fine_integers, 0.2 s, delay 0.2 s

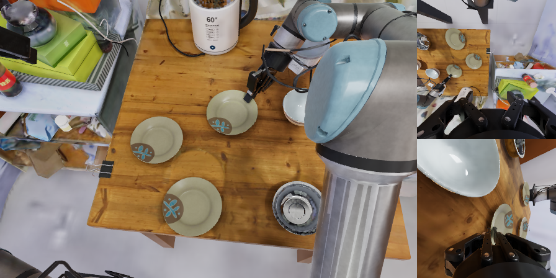R 600 -28 25, -47 47 -74, -53 52 67, 9. L 370 363 428, 47 -1 -88, -1 100 -1, 87. Camera 83 -6 758, 45 10 -89, 11 -99 -6
60030,-2759,2535,10386,-24944,-9594,887,37034,36277,42777,-220,26535,-134,8703

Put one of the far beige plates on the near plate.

60025,-2755,3621,10348,-24923,-9549,0,37035,36276,42778,-220,26534,-134,8703
